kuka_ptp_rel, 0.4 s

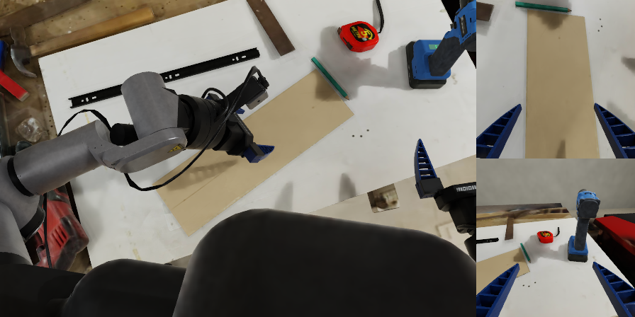R joints 29 -9 -31 -131 98 -50 33, 340 -315 209, 92 27 -28, 28 -96 0, 102. L joints -32 45 -43 -115 -128 -61 -103, 351 26 84, 25 -54 -80, -71 -66 23, 102. Camera 122 24 868, 21 3 -98, 14 -99 0

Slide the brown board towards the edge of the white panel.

L: PTP_REL {A1 0.39, A2 -1.07, A3 -0.63, A4 1.78, A5 -2.34, A6 1.27, A7 0.20}
